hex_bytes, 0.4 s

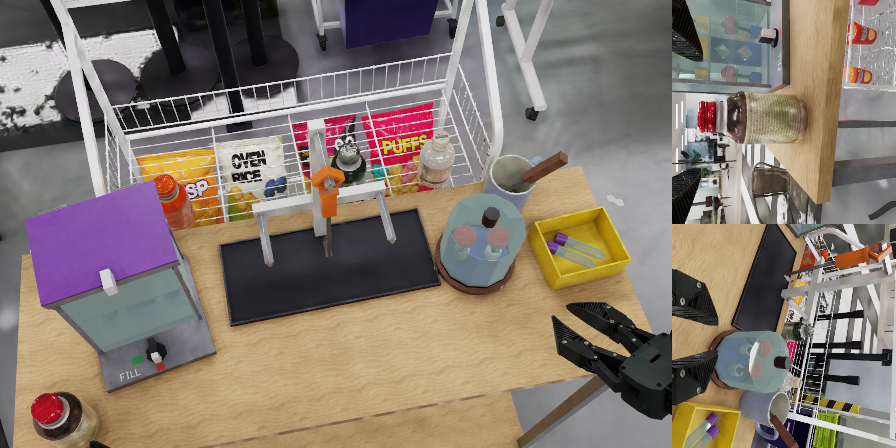R 302 829 315, -50 49 71, 82 0 58, 26. L -367 897 166, -28 44 85, -95 0 -32, 94. Camera 1088, 0 88 48, 100 0 0

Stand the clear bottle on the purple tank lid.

800800800800800800B9E89E82C8347F984480E005
